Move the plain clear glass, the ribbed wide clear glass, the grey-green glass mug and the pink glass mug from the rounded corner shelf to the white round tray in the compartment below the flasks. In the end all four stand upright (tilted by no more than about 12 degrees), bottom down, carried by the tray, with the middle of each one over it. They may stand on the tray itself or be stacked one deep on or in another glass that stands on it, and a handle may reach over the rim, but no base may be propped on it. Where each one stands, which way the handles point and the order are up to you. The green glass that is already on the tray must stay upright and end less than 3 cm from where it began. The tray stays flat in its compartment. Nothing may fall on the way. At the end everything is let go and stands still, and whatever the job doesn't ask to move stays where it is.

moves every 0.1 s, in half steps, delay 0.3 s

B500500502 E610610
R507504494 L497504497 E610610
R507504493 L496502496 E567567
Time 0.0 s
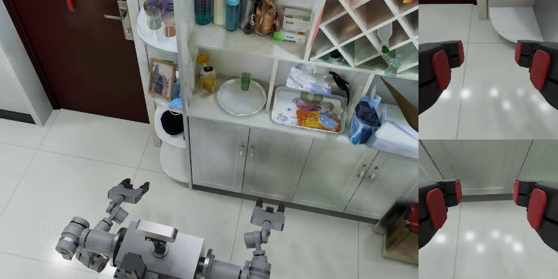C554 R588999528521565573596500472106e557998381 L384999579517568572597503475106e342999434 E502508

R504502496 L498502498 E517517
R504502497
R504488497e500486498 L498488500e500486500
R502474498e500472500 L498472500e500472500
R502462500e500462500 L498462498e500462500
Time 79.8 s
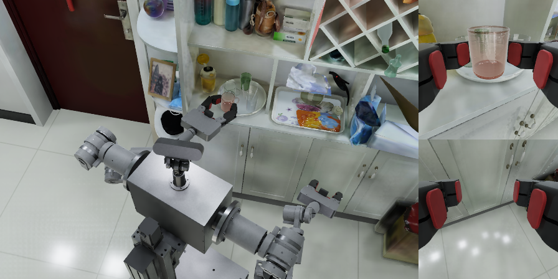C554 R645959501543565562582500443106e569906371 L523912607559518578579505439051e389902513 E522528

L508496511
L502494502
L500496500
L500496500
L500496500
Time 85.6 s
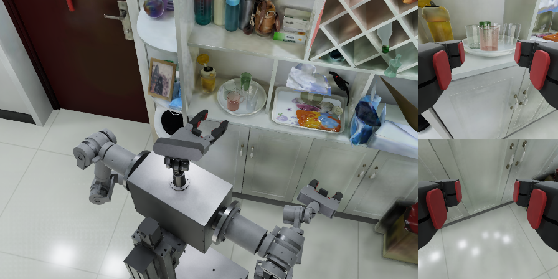C554 R645959501543565562582500443106e569906371 L506917583557518580581505442106e375908488 E522528

hold
hold
hold
hold
hold
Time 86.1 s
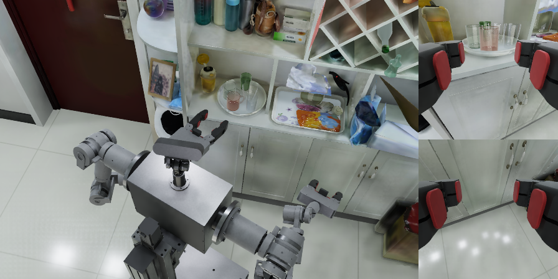C554 R645959501543565562582500443106e569906371 L506917583557518580581505442106e375908487 E522528

hold
hold
hold
hold
hold
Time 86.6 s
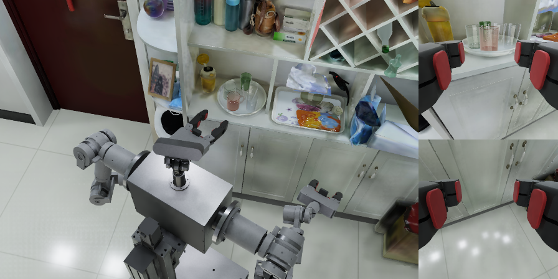C554 R645959501543565562582500443106e569906371 L506917583557518580581505442106e375908487 E522528

hold
hold
hold
hold
hold
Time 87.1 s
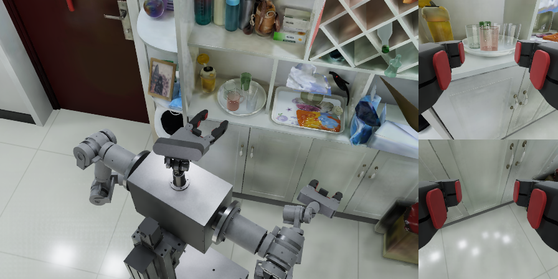C554 R645959501543565562582500443106e569906371 L506917583557518580581505442106e375908487 E522528

done
